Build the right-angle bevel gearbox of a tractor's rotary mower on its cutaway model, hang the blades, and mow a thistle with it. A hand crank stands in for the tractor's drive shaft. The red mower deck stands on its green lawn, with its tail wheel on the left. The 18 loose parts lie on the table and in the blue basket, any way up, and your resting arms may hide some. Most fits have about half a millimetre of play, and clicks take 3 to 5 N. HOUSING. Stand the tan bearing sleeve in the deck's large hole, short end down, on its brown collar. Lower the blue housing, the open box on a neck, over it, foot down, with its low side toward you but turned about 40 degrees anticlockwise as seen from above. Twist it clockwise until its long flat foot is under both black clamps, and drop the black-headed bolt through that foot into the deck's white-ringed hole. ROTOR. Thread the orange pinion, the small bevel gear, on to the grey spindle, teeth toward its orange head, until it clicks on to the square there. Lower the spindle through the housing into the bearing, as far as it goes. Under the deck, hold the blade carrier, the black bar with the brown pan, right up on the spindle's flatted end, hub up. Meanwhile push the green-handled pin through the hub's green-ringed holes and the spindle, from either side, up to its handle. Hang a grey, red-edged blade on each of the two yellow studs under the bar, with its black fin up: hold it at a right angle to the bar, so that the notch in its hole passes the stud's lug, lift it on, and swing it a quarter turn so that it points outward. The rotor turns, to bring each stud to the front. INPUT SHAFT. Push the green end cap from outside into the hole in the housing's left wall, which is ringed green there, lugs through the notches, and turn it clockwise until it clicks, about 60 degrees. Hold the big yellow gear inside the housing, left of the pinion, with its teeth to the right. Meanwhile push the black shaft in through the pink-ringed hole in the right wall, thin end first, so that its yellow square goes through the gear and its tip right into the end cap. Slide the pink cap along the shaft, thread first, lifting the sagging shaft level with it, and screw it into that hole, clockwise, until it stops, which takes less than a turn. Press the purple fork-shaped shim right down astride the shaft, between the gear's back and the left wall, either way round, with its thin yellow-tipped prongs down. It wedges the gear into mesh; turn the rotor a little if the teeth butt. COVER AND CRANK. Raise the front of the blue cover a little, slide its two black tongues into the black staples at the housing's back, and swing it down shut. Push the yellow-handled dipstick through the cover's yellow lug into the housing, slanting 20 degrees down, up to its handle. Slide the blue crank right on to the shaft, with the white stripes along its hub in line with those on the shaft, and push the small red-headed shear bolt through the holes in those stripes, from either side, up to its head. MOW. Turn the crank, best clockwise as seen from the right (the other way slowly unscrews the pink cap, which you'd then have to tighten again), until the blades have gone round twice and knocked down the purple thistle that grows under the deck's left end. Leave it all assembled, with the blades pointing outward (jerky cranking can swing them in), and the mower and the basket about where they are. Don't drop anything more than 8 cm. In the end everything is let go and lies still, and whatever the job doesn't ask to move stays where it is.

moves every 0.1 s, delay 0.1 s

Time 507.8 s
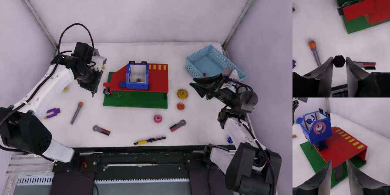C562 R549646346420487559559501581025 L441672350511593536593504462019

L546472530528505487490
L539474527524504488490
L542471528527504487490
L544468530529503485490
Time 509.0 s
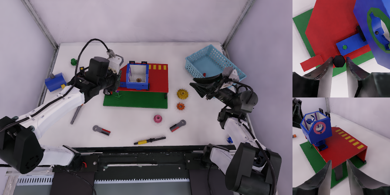C562 R549646346420487559559501581025 L466671359536564568589500454019

L516474513515500491490
L513477512513500492490
L513480512512501493490
L513482512511501494490
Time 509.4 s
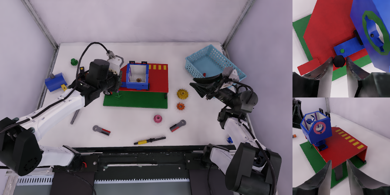C562 R549646346420487559559501581025 L467670359537560571589500454019

L513482512511501494490
L513482512510501494490
L513482512510501494490
L514482512510501494490
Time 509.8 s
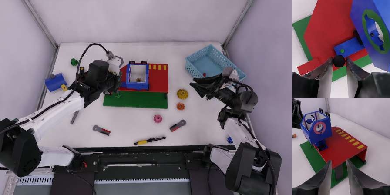C562 R549646346420487559559501581025 L467670359537559571589500454019

L514482512510501495490
L514482512509501495490
L513482512509501495490
L514482512509501495490
L508489507506501497490
L503495503502500499490
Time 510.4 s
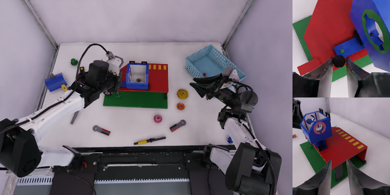C562 R549646346420487559559501581025 L467670359537559572589500454019

L500500500500500500490
L503504502501500499490
L505507504502500498490
L506508504503500498490
L508509506504500497490
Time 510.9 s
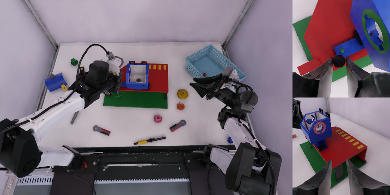C562 R549646346420487559559501581025 L467670359537558573589500455019

L509511507504500497490
L510513508504501497490
L511515508504501497490
L512516508503501497490
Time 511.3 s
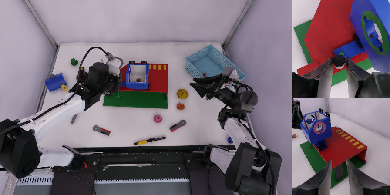C562 R549646346420487559559501581025 L468671360538554576589501455020

L511516507502501497490
L508515504
L506514502
L504513501
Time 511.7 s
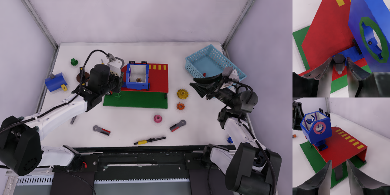C562 R549646346420487559559501581025 L469672362539550578589500455020

L504512500
L503512499
L503511499
L502511499
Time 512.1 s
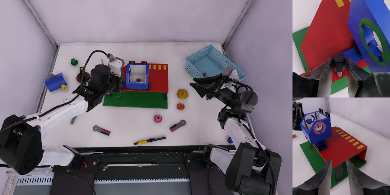C562 R549646346420487559559501581025 L470672362539549578589500455020

L502511499
L502508499499501501490
L501505499
L501502500500500500490
L500500500
L500503499
L501506498
L501506498
L501509498
L500512498
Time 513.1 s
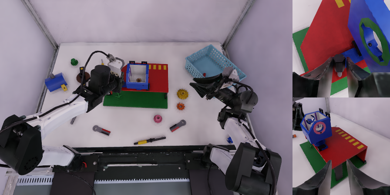C562 R549646346420487559559501581025 L470672362539548578589500455020

L500513498
L500512498
L500512498
L499515497496500502490
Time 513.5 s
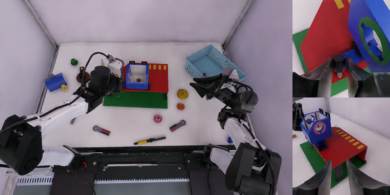C562 R549646346420487559559501581025 L470672363540547579589500455020

L499518496495500502490
L498521495495500503490
L498523494494500503490
L498524493494500503490
L497527492493500504490
L496529491492500505490
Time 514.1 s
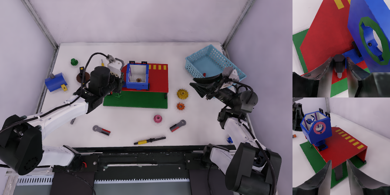C562 R549646346420487559559501581025 L470672363540546579589499455020

L495532490491500505490
L495535489490500506490
L495535489489500506490
L494538488488500507490
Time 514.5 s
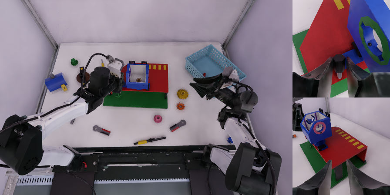C562 R549646346420487559559501581025 L470672363540546579589499455020

L493541487487500507490
L493543485487500508490
L492546484486500508490
L492546484486500508490
L491549483485501509490
L490551481484501509490
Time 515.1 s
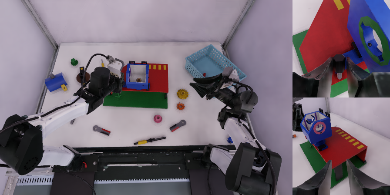C562 R549646346420487559559501581025 L470673363540545580589499455020

L489554480483501510490
L488556479482501510490
L488556478482500511490
L488556478482500511490
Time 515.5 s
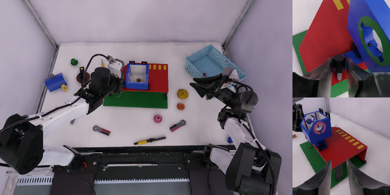C562 R549646346420487559559501581025 L471673363540545580589499455020

L488555478482500511490
L487555478482500511490
L487554478482500511490
L487554478482500511490
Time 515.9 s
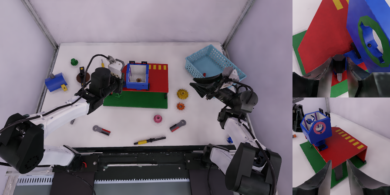C562 R549646346420487559559501581025 L471674363541545580589499455020

L487554478482500511490
L486554478482500511490
L486554478482500511490
L487551479483500510490
L488548480484500510490
L489545481484500509490
L489543482485500509490
L490540483486500508490
L491537484487500508490
L491535486488500507490
L492532487489500507490
L493529488490500506490
L493527489491500506490
L494525490492500505490
L495522491492500505490
L495519492493500504490
L496517493494500504490
L497514495495500503490
L497511496496500503490
L498509497497500502490
L499506498498500502490
L500503499499500501490
L500501500
L498503499498500502490
L496505497496500503490
L496508497495500503490
L495510496495500504490
L495510496495500504490
L495510496495500504490
L495512495494500504490
L494515494493500505490
L494518493492500505490
L494521492492500506490
L493523491491500506490
L493526490490500507490
L491529489489500507490
L491532488489500507490
L490534487488500508490
L490537486487501508490
L490539484486501509490
L489542483485501509490
L490545482485501509490
L489547481484501510490
L489549480483501510490
L488552478482501511490
L487554478482501511490
L486556477481501511490
L485558476481501512490
L485561475480501512490
L485563473479501512490
L484566472478501513490
L484565471478501513490
L483565471478501513490
L482566470478501513490
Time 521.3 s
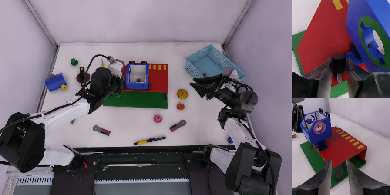C562 R549646346420487559559501581025 L471674363541545580589499455020

L482567470478501514490
L482566469478501514490
L482566469477501514490
L481566469477501514490
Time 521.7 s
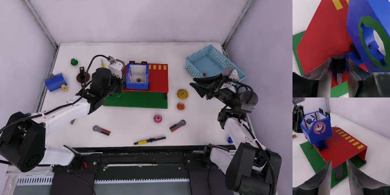C562 R549646346420487559559501581025 L471674364541545580589499455020

L481565469477500514490
L481565469477501514490
L481565468477501514490
L480564469477500514490
L481564468477501514490
L481564468477501514490
L481564468478501514490
L481564468477501514490
L481564468477501514490
L500500500500500500490
hold
L499501499
L497502498
L497502498
L498502498499500501514
L498502498499500501512
L498502498499500501511
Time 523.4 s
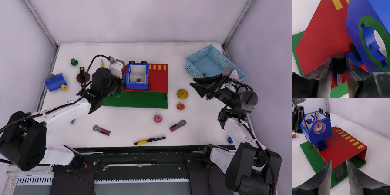C562 R549646346420487559559501581025 L471675364541545579589499455030

L498500499
L498501499
L498501499
L497494494
